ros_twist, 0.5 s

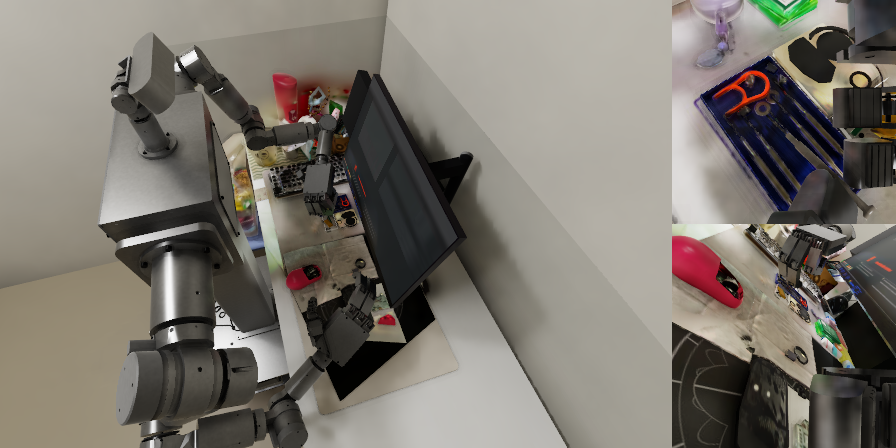R 277 -213 143, 2 89 -45, -100 -2 -8, 110, tips -62 -34 151, -96 -160 147, -71 -179 144, -6 -90 64. L 345 183 35, 27 16 -95, -2 -98 -17, 5, tips -58 99 110, -55 110 109, -29 126 115, -11 105 33. Camera 181 -537 973, 16 55 -82, 96 -28 0

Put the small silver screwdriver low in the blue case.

right_twist: {linear: {x: 0.000, y: 0.000, z: 0.000}, angular: {x: 0.00, y: 0.00, z: 0.00}}
right_gripper: {position: 0.112}
right_thumb: {thumb_x: 0.000, thumb_y: 0.000, thumb_z: 0.000}
right_index: {index_x: 0.000, index_y: 0.000, index_z: 0.000}
right_middle: {middle_x: 0.000, middle_y: 0.000, middle_z: 0.000}
right_ring: {ring_x: 0.000, ring_y: 0.000, ring_z: 0.000}
left_twist: {linear: {x: 0.008, y: 0.006, z: 0.002}, angular: {x: 0.01, y: 0.02, z: -0.02}}
left_gripper: {position: 0.004}
left_thumb: {thumb_x: 0.000, thumb_y: 0.000, thumb_z: 0.000}
left_index: {index_x: 0.000, index_y: 0.000, index_z: 0.000}
left_middle: {middle_x: -0.001, middle_y: 0.002, middle_z: 0.001}
left_ring: {ring_x: 0.000, ring_y: 0.000, ring_z: 0.000}
